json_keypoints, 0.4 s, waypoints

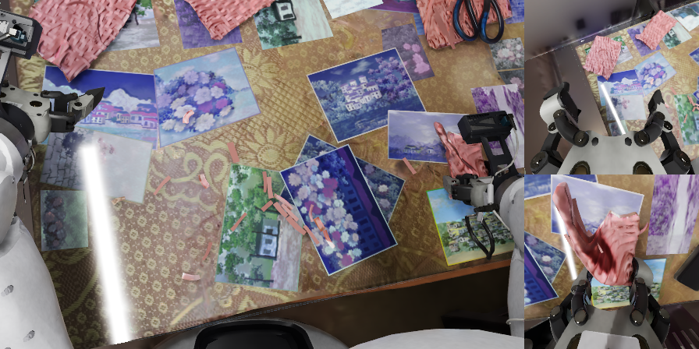R 351 -282 38, 43 -4 -90, 11 -99 10, 64. L 450 351 188, 76 -20 -61, -25 -97 1, 121. Camera 160 210 864, 23 -17 -96, -5 -98 17
{"right": {"points": [299.4, -276.9, 146.3, 346.7, -240.4, 34.1, 356.1, -323.1, 42.4]}, "left": {"points": [358.4, 374.9, 261.4, 432.8, 283.1, 188.1, 467.3, 419.4, 187.2]}}

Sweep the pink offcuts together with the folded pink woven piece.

{"right": {"points": [333.8, -328.9, 149.3, 384.0, -300.2, 37.2, 389.1, -376.8, 46.6]}}
